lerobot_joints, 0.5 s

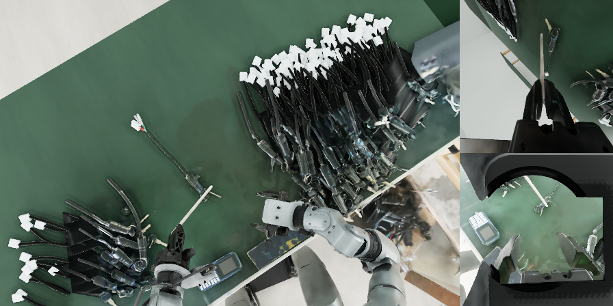R joints -38 -31 12 -41 25 79 33, 270 -30 104, 42 66 -62, 84 -54 -1, 62. L joints -66 108 -65 -44 21 9 -21, 295 149 164, 73 -34 -59, -25 68 -69, 5. Camera 291 32 992, 14 -6 -99, -37 -93 0
{"right_j1.pos": -38.0, "right_j2.pos": -31.0, "right_j3.pos": 11.7, "right_j4.pos": -40.6, "right_j5.pos": 25.3, "right_j6.pos": 79.2, "right_j7.pos": 32.6, "right_grip.pos": 75, "left_j1.pos": -65.8, "left_j2.pos": 107.9, "left_j3.pos": -64.9, "left_j4.pos": -43.6, "left_j5.pos": 21.4, "left_j6.pos": 8.6, "left_j7.pos": -21.4, "left_grip.pos": 6}

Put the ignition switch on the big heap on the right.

{"right_j1.pos": -38.0, "right_j2.pos": -31.0, "right_j3.pos": 11.7, "right_j4.pos": -40.6, "right_j5.pos": 25.3, "right_j6.pos": 79.2, "right_j7.pos": 32.6, "right_grip.pos": 74, "left_j1.pos": -60.5, "left_j2.pos": 106.1, "left_j3.pos": -69.2, "left_j4.pos": -49.5, "left_j5.pos": 4.8, "left_j6.pos": 26.3, "left_j7.pos": -7.0, "left_grip.pos": 0}
